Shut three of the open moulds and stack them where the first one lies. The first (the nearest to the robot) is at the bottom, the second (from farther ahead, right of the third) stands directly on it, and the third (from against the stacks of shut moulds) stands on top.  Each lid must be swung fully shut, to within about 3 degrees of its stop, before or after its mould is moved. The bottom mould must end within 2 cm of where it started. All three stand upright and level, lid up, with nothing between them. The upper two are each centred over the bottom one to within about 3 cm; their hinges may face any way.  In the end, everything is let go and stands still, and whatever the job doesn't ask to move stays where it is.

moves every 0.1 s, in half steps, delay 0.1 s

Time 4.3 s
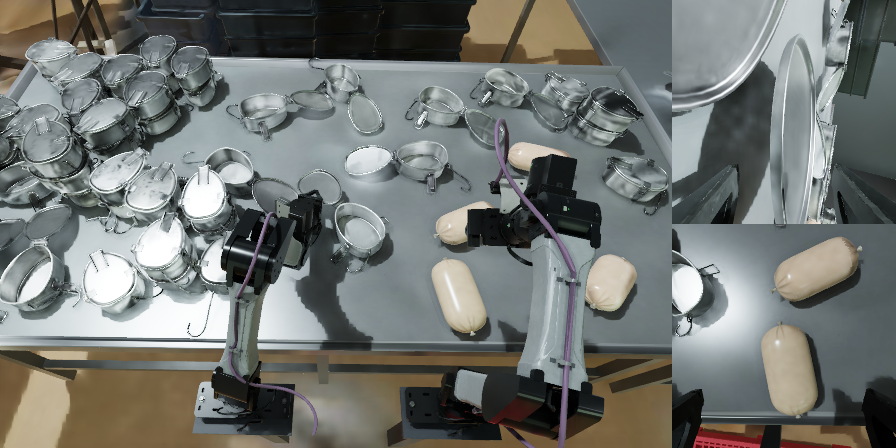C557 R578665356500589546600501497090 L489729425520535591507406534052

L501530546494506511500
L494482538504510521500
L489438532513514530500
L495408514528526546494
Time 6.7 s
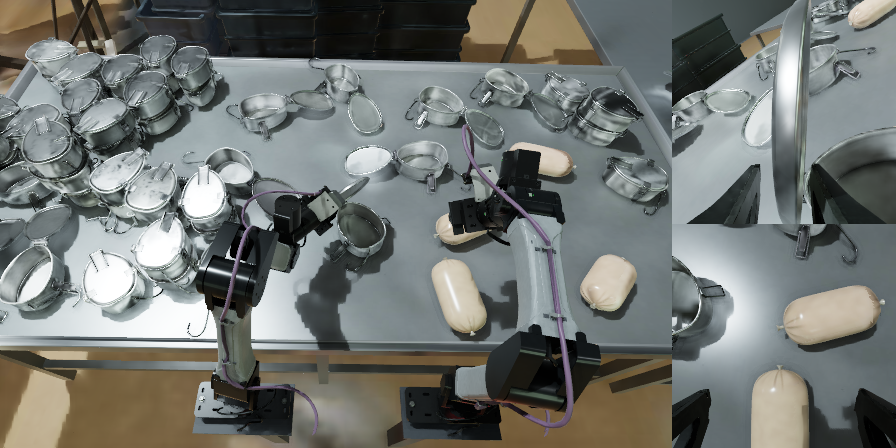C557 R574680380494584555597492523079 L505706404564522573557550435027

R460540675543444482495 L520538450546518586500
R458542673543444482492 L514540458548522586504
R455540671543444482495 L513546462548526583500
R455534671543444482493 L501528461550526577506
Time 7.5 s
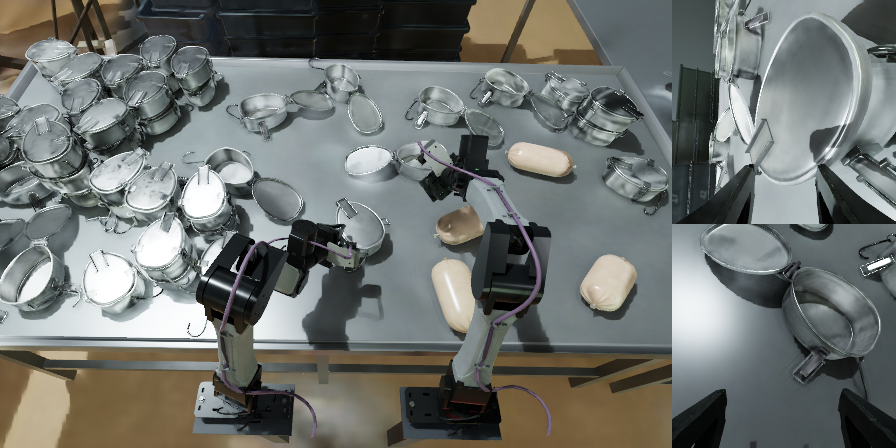C557 R565706432474568568570464562060 L503715382560540569494588454036

R454546625530450487500 L434436401498512496511
R468530586519466492500 L455450437500506497510
R484520555509482494500 L470462463500502497505
R489506524504490498500 L487488480
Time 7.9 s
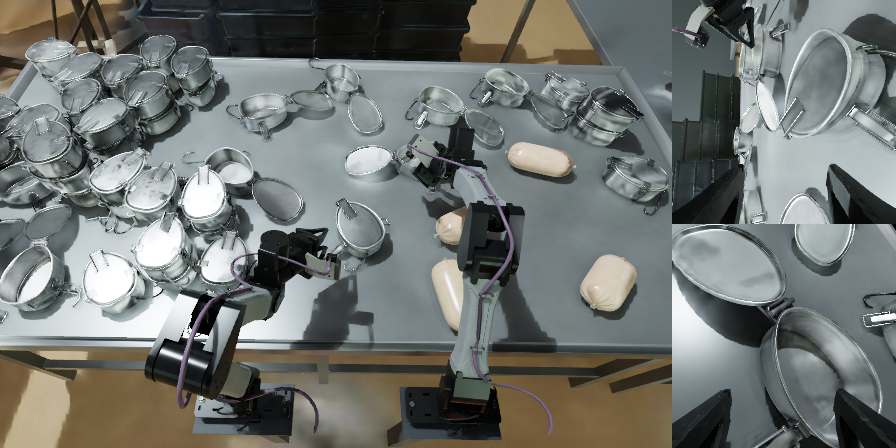C557 R563713446469564570559455568057 L495703375561535572496591459048

R489500512502494501500 L494506485494502498500
R488504503 L498510486494504498500
R489508502499494502500 L500508487
R489508502499494502500 L501506488
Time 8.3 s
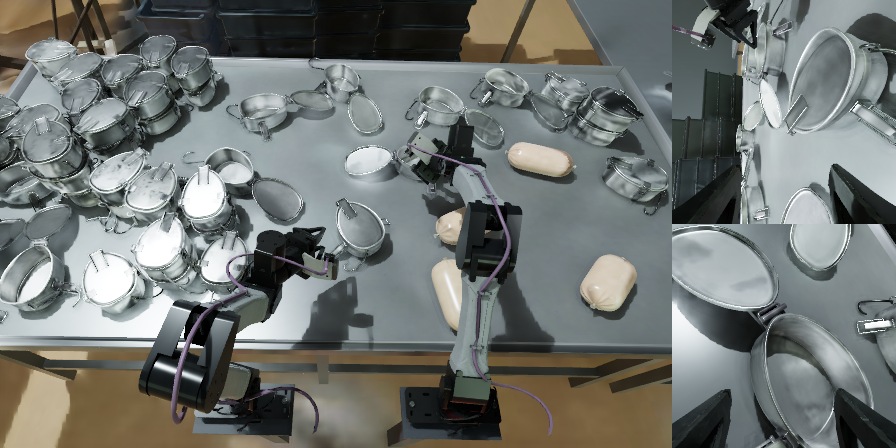C557 R563712446469564570558454567057 L495703375560536571496591458049

R489508502499494502500 L501506488
R489508502 L500506490
R489508502 L500506490
R489508502 L500506490
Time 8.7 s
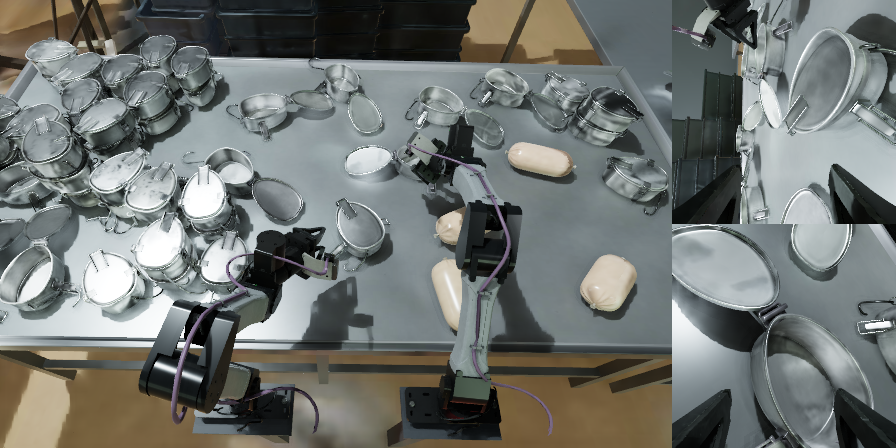C557 R562712446468564570557454568057 L495703374560535571496591458049

R489508502 L500506490
R489508502 L500506490
R489508502 L500506490
R489506502 L502504491
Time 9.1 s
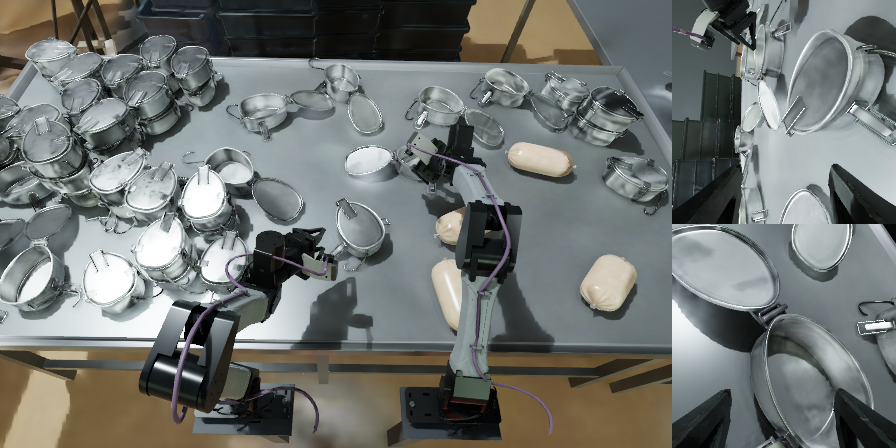C557 R562712446468564570557454568057 L495704374561536570496590457049

R489508502 L501500496
R490508500 L500496497
R490506500 L501496498
R490504500 L500496500
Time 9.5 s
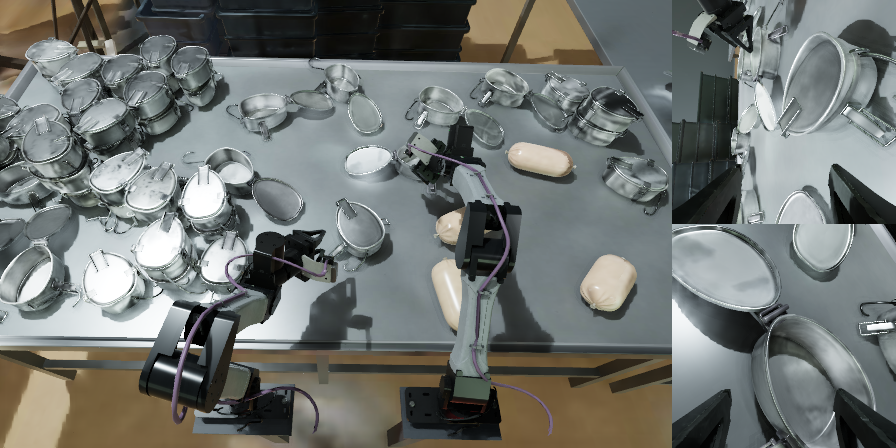C557 R562713447467564570557455568057 L495705373562537570496590456049

R490504500 L500494500
R493504500 L500494500
R493504500 L500494500
R493504500 L500494500
R493504500 L500494500
R494504501 L500494500
R494504501
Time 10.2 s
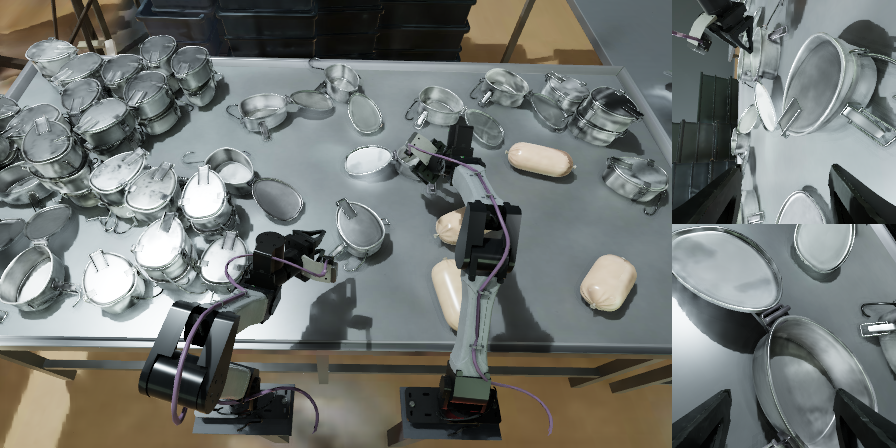C557 R562713446467564570557455568057 L495704373562537570496590457049

R494504501
R494502501
R494502501
R494502501
R496502499
R496502499
R497502500
R497502500
R497502500
hold
R497502500
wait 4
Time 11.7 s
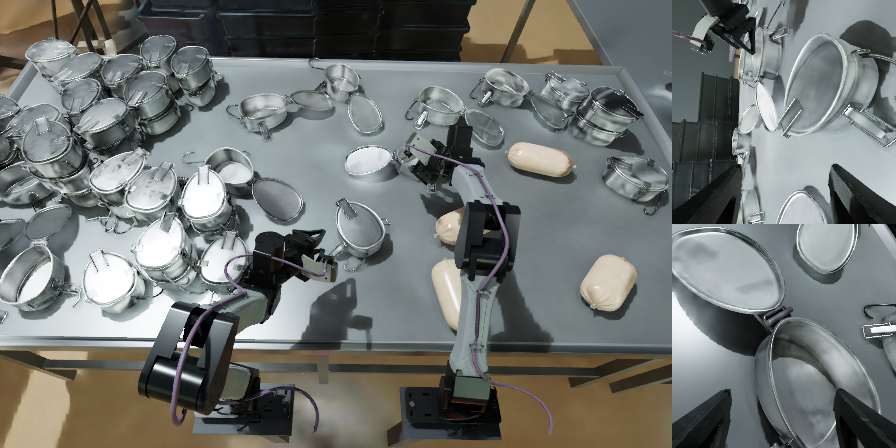C557 R561713447466564569557455569057 L495704373562536570496590457049

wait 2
R496512512500506500500
R492526524503510500500
R481550533500510500500
R477566538497512500500
R482566534496512499500
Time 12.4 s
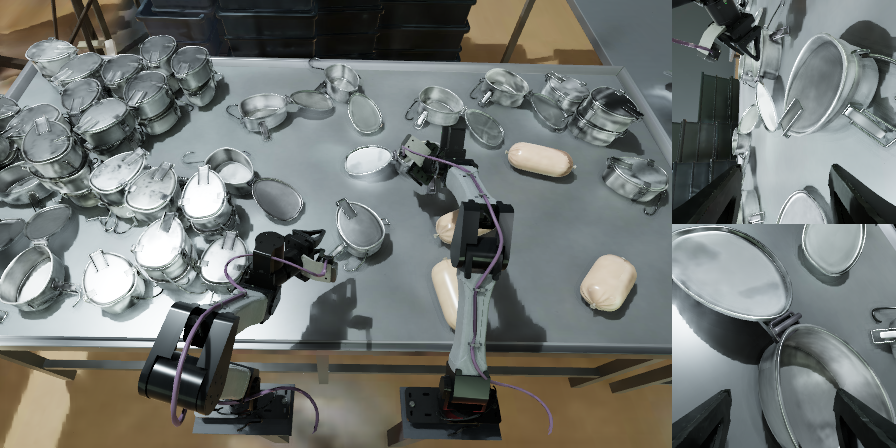C557 R557720450466565568557456570057 L495704373562536570496590457049

R489556529493512500500
R498542523493510500500
R502532521493510500500
R502530517493510500500
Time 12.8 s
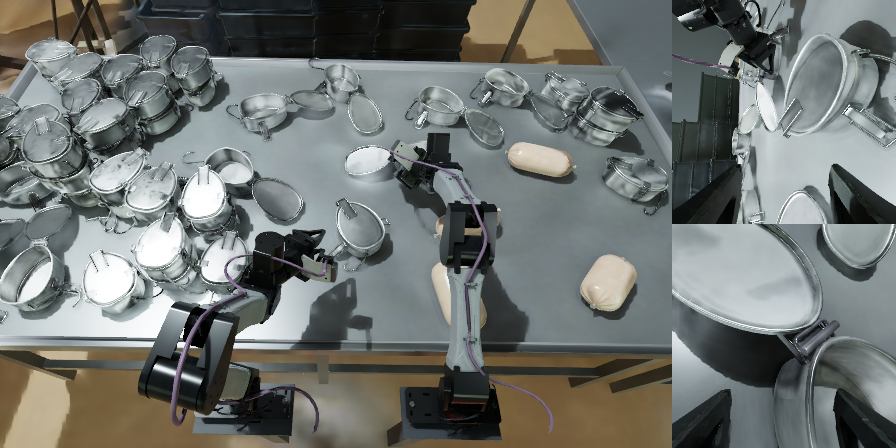C557 R553729455466566567557458570057 L495704373562536570496590457049

R501532516491510498500
R499532514494508498493
R499530514494508498493
R502526511494508498491
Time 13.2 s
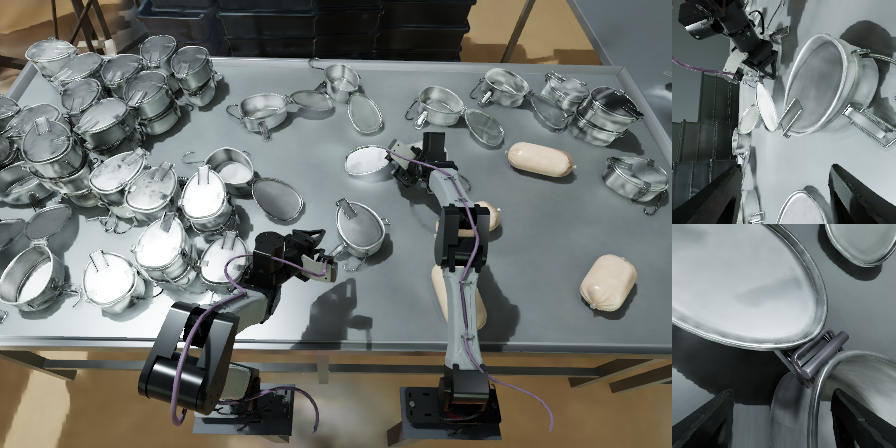C557 R552732457467567566557459571051 L495704373562536570496590457049

R504520511496508499495
R507506510500506500495
R506498509503502500500
R507498508503502500460
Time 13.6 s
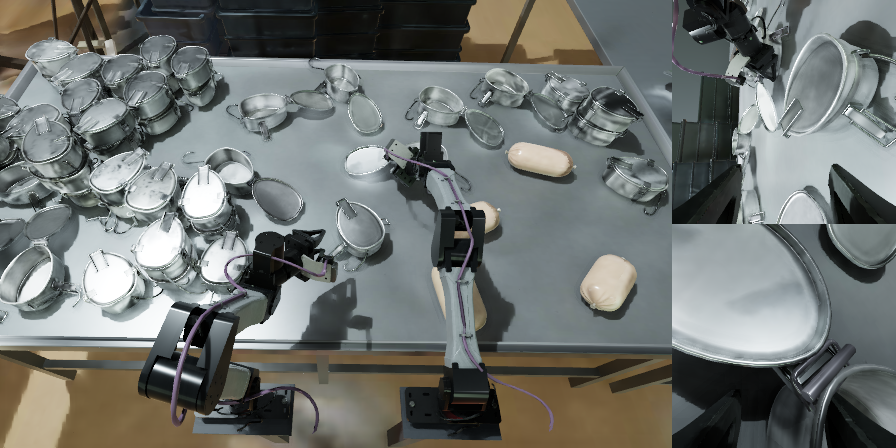C557 R551733459467566567557458570044 L495704373562536570496590457049

R506500505502502501460
R504508498499502502476
R508510499498502496488
R508508499500504497489
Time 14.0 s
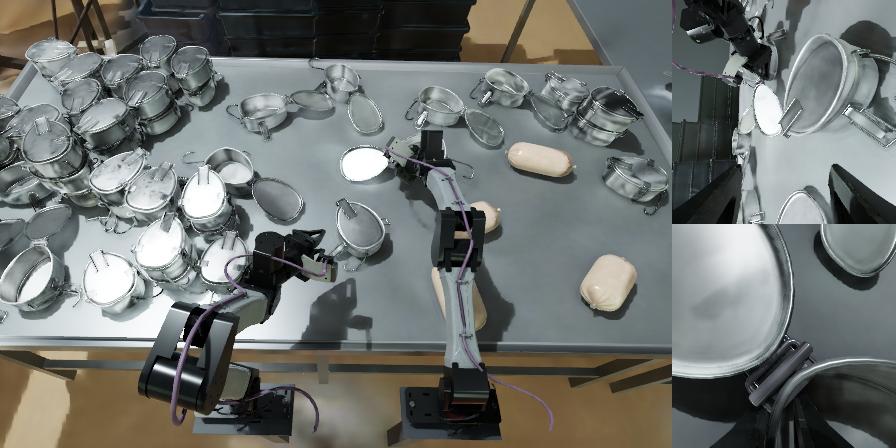C557 R551731460465565567557458570012 L495704373562536570496590457049

R510508500500504497489
R496510485490506507490
R483510470478508516490
R472510454468514526490
R461512441459518535490
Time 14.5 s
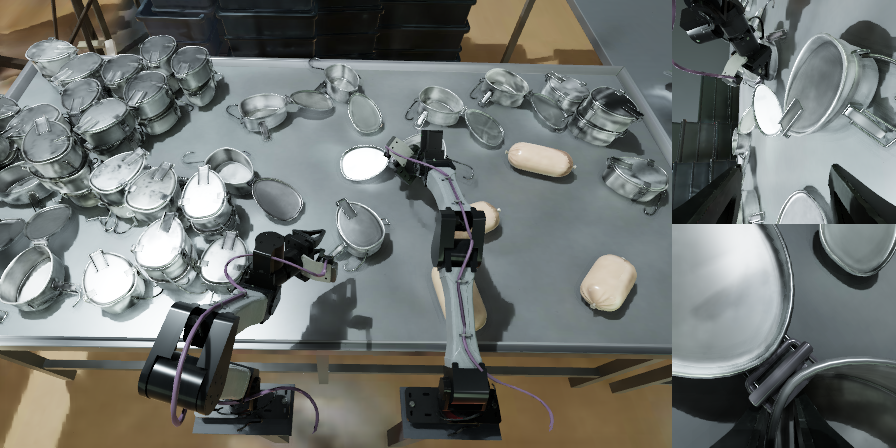C557 R550731459464566566562463569012 L495704373562536570496590457049

R452512430451518539490
R448514426450518540490
R449516427453514537490
R451516429455512534490
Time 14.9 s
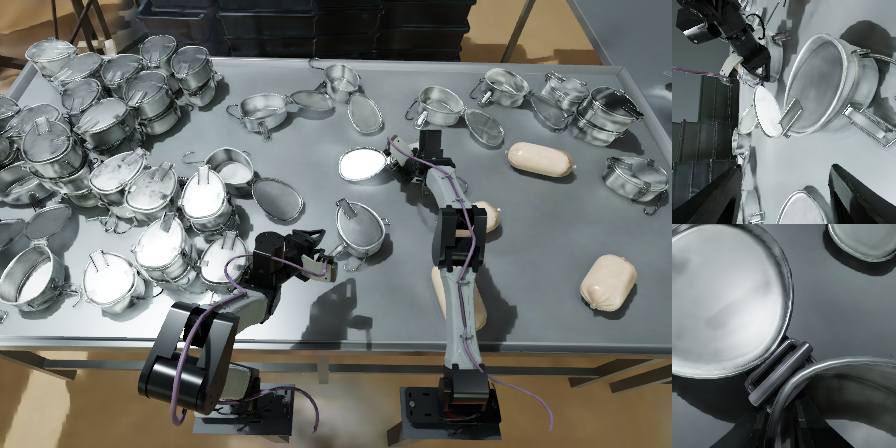C557 R546730453459569560571483568012 L495704373562536570496590457049

R468518449466510522490
R482518464475508517490
R487518470480506513490
R487518470482504511490
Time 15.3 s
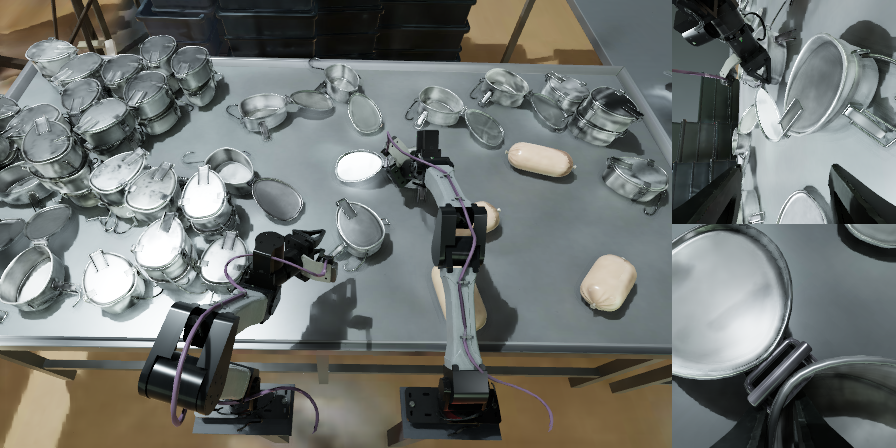C557 R544730452458570558573488567012 L495704373562536570496590457049

R487520470482504511490
R487518470482504511490
R487518470482504511490
R487518470482504511490
R487520470482504511490
R487518470482504511490
R487518473483504510490
R487520473484502508490
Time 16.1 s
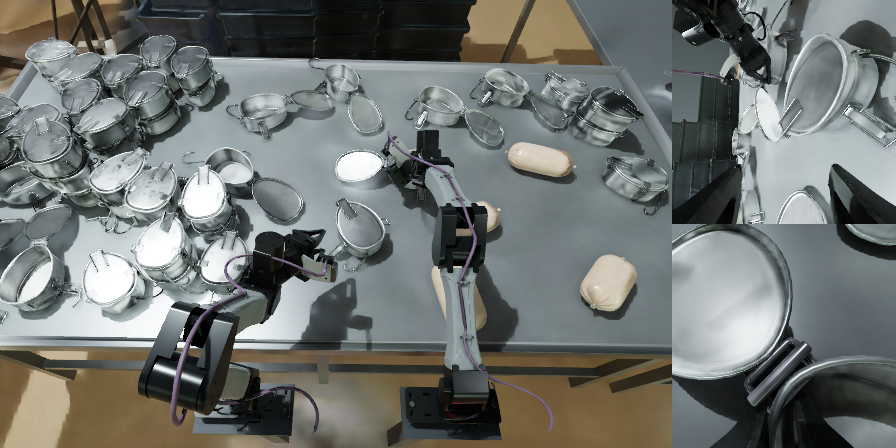C557 R544730451458570558574490566012 L495704373562536570496590457049

R487520473484502508490
R489520474484500508490
R489520474484500508490
R488520476484500508490
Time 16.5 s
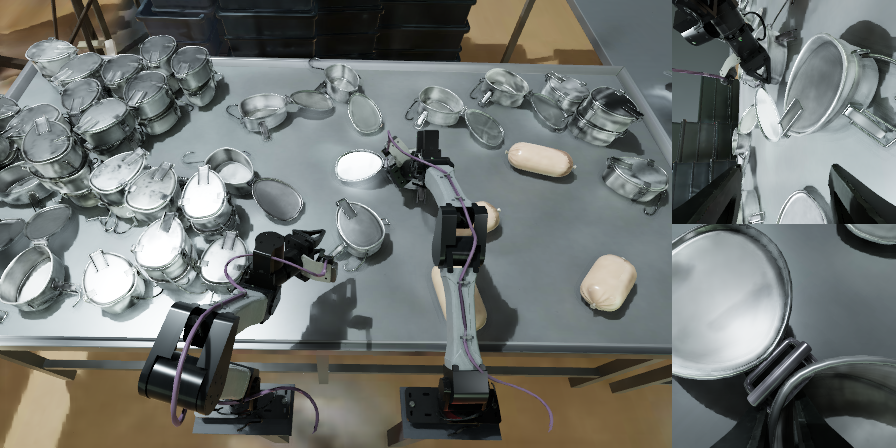C557 R544730451458570558575491566012 L495704373562536570496590457049

R488520476484500508490
R488520476484500508490
R488520476485500506490
R489518477485500506490
R489520477486500505490
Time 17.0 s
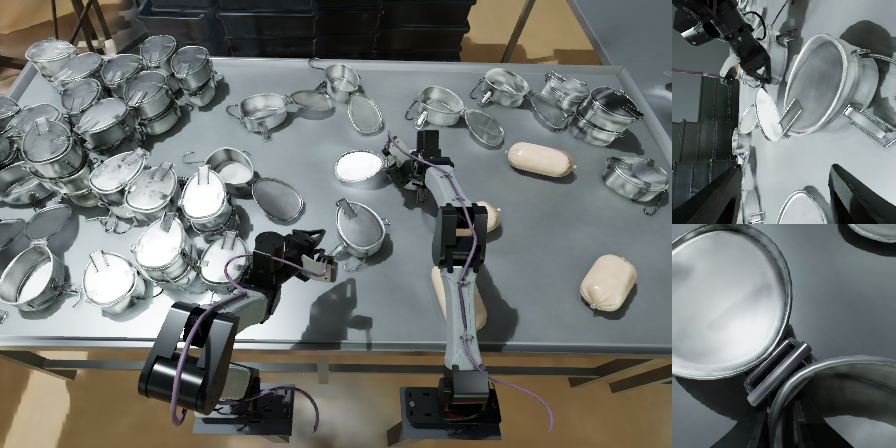C557 R544730451458571557575492566012 L495704373562536570496590457049

R488518479486500505490
R490518480488500506490
R490518480488500506490
R490518480488500506490
R489518477486500505490
R489518477486500505490
R490518480488500506490
R490516483489500504490
R490516483489500504490
R490516483489500504490
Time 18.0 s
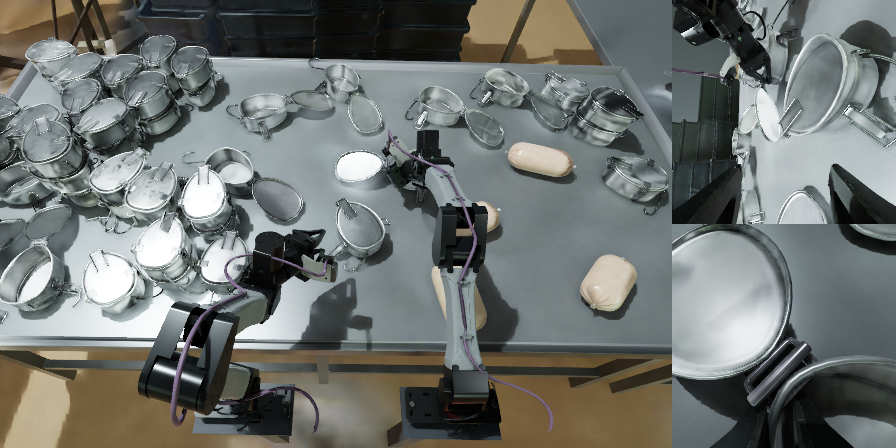C557 R544730450458571557575493566012 L495704373562536570496590457049

R490516483489500504490
R490516483489500504490
R490516483489500504490
R490516483489500504490
R490516483489500504490
R492516484490498503490
R492516487493498502490
R494516488494498501490
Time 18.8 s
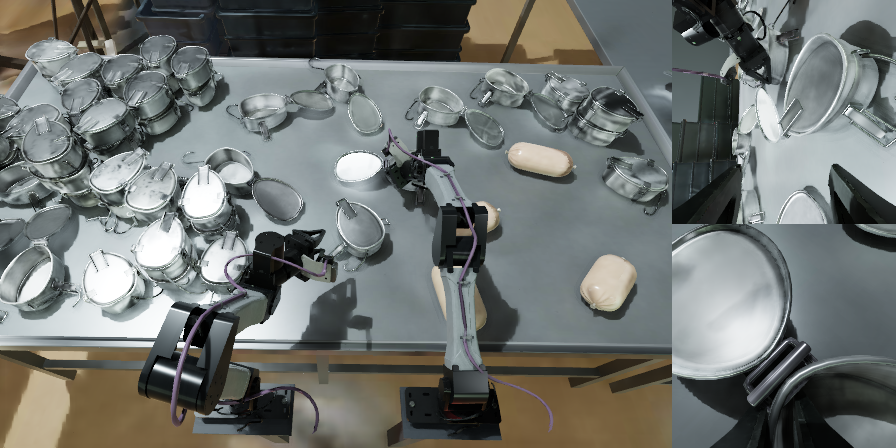C557 R544730450457571555575495566012 L495704373562536570496590457049

R496516489
R494516491
R496516492
R496516492
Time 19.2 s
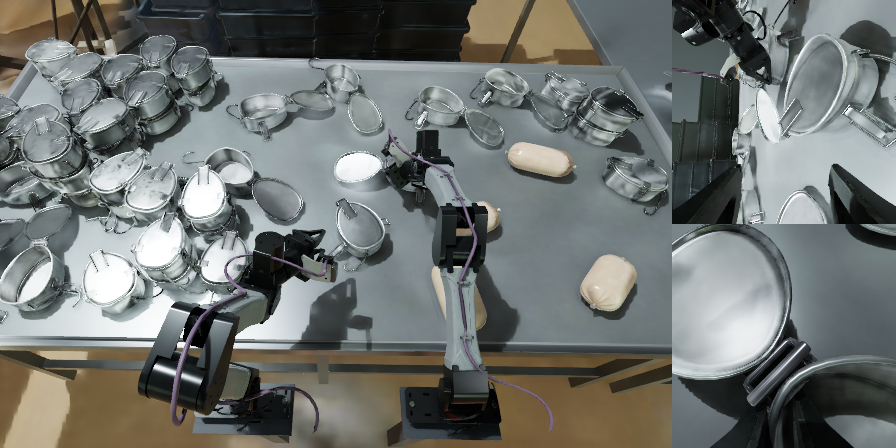C557 R543730449456571555575495566012 L495704373562536570496590457049

R496516492
R494480498502498501490 L500500503487498488500
R492444504507496500490 L499500504475496474500
R486398499512496501490 L494498511461490456500
R483350500519496502490 L491498516449486442500
R485310494524502501490 L488500519443486435500
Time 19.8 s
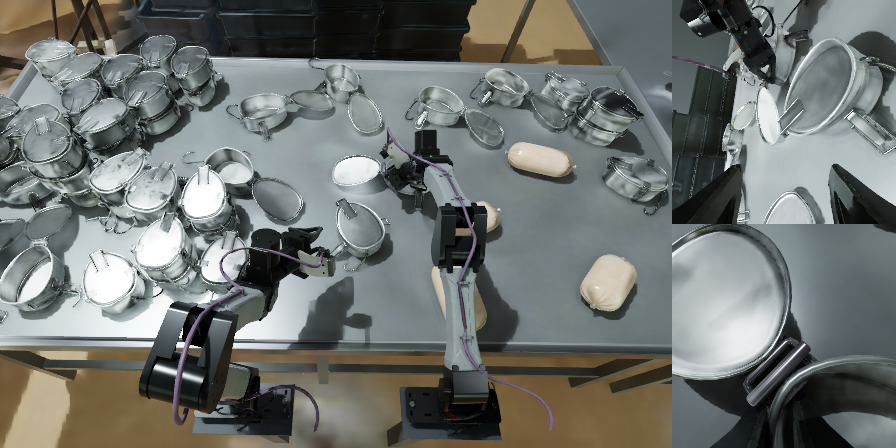C557 R540731443455577546575505566012 L492703375564535568517580443049

R491266496534506498490 L486496522446484432500
R478230503551516498490 L487496520446484432500
R464202521571524498490 L487494520446484432500
R442226514576536499490 L486492522446486432500
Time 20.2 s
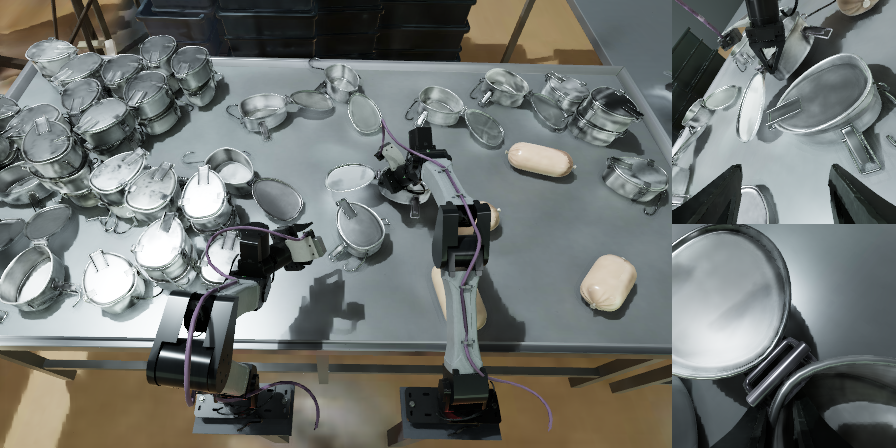C557 R534719431456580540578512562012 L489703379567533566543556429049

R422260512574544500490 L486492522446486432500
R413302500566550502490 L486494522444486431500
R414332496558556503490 L487496520443486433500
R422346497555558506490 L486496522445484434500
